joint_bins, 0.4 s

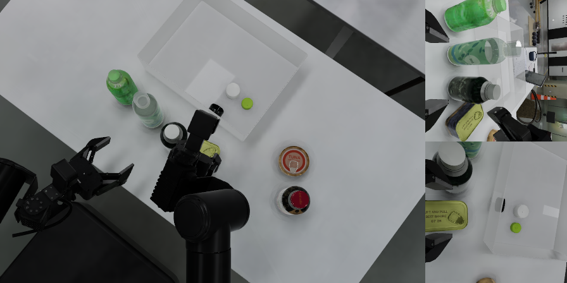R joints -36 -26 42 -89 -95 62 -61, 501 -101 122, 43 9 -90, 20 -98 0, 62. L joints -19 41 -78 -113 48 -1 62, 389 46 111, 89 -17 -42, -19 -98 0, 77. Camera 409 -205 1027, 14 11 -98, 61 -80 0

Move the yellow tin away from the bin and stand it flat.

140 120 128 119 125 130 127 149 128 128 128 128 128 128 128 185
